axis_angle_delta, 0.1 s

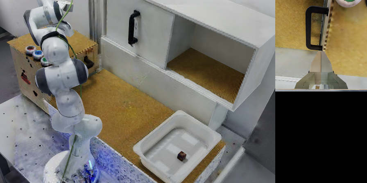R 260 413 347, 30 0 -95, -13 99 -4, 0. Camera -619 -875 1287, 59 48 -65, 67 -74 7

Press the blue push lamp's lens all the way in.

position: -1.6 3.6 -0.5; rotation: 0.03 0.97 -0.22 4.3
